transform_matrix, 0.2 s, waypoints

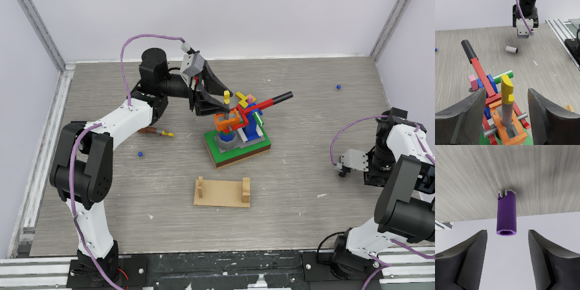R 216 -479 72, -6 -25 -97, 98 -20 0, 47. L 365 -17 257, -16 -99 0, -99 16 0, 47. Camera -182 16 959, 51 -1 -86, -3 -100 -1
right matrix: 0.194 0.979 -0.055 0.216 0.946 -0.202 -0.254 -0.479 -0.260 -0.003 -0.966 0.072; gripper: 0.047
left matrix: -0.001 -0.987 -0.161 0.365 0.001 0.161 -0.987 -0.017 1.000 -0.001 0.001 0.257; gripper: 0.047

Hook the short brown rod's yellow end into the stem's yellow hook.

right matrix: 0.250 0.966 -0.061 0.216 0.933 -0.258 -0.251 -0.482 -0.258 0.005 -0.966 0.063
left matrix: -0.007 -0.986 -0.165 0.365 0.002 0.165 -0.986 -0.017 1.000 -0.007 0.000 0.258; gripper: 0.003
